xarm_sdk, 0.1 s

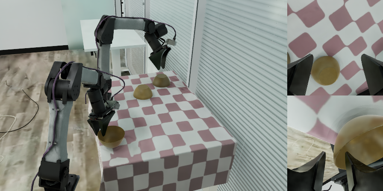R 68 17 44, 24 -14 -96, 88 -39 28, 35. L 322 430 198, 57 -39 -72, -27 -92 29, 87. Camera 336 -804 725, -8 86 -50, 100 9 0
right.set_servo_cartesian([67.9, 17.5, 44.3, 163.7, 1.6, 65.7])
right.set_gripper_position(343)
left.set_servo_cartesian([322.3, 429.8, 197.6, 158.0, -38.7, -2.1])
left.set_gripper_position(845)

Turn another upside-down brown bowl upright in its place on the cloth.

right.set_servo_cartesian([63.3, 24.4, 94.3, 163.9, 0.4, 65.7])
right.set_gripper_position(751)
left.set_servo_cartesian([322.2, 445.2, 192.4, 162.4, -37.1, -3.3])
left.set_gripper_position(847)
